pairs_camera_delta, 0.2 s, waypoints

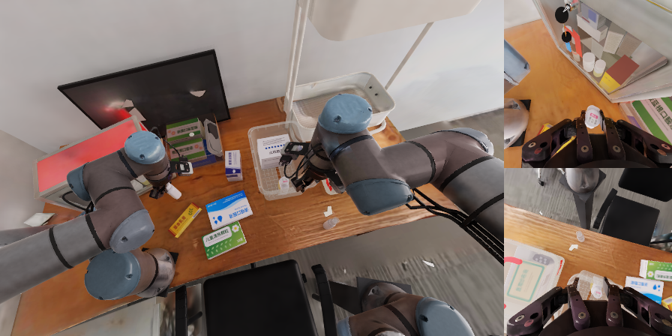R 173 48 592, 6 45 89, -87 46 -17, 52. L -316 66 713, -23 38 90, 23 -88 43, 31. Camera 755, -6 -45 -89

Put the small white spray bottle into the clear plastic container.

R: position x=+77 y=+76 z=-9 rotation rx=-1.0 ry=-8.0 rz=-15.9 grip=+1 | L: position x=+72 y=-36 z=-51 rotation rx=+0.1 ry=+0.8 rz=+1.6 grip=-31
